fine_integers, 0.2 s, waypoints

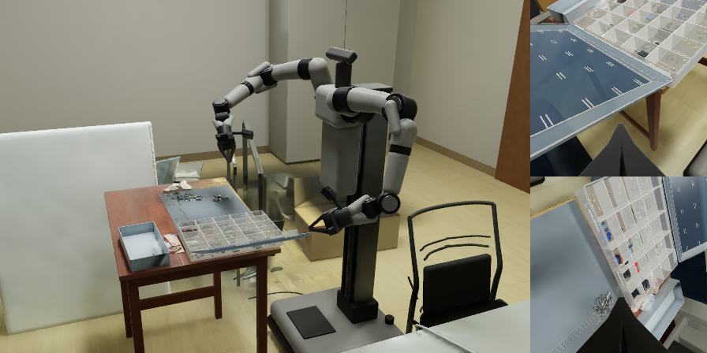R 412 -83 217, 5 67 -74, 34 68 64, 0. L 281 393 123, 71 -54 -44, -67 -72 -20, 0. Camera 911 1702 823, -32 -88 -34, -94 34 0
41230,-8337,21741,-5297,-28124,-10967,0,28112,39310,12346,22595,-10555,15132,0

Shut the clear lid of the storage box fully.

41988,-3294,21741,-5346,-28157,-12388,0,28360,42941,8346,22310,-9174,15757,0
